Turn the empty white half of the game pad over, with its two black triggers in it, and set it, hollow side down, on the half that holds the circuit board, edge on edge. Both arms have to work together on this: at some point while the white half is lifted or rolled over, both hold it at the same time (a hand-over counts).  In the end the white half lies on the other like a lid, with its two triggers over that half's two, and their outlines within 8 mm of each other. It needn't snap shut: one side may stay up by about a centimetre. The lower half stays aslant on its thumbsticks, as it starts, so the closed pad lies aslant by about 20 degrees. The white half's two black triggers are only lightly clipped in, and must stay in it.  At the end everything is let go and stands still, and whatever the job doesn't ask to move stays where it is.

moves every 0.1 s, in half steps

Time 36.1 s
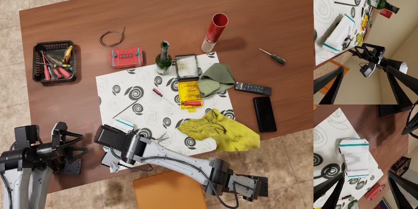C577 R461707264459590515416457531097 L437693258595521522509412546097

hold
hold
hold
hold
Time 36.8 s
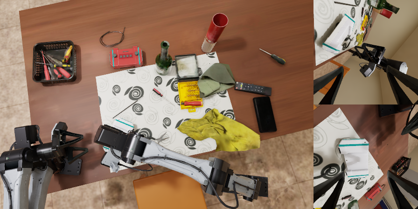C577 R461706264459590515416457531097 L437693258595521522509412546097

done
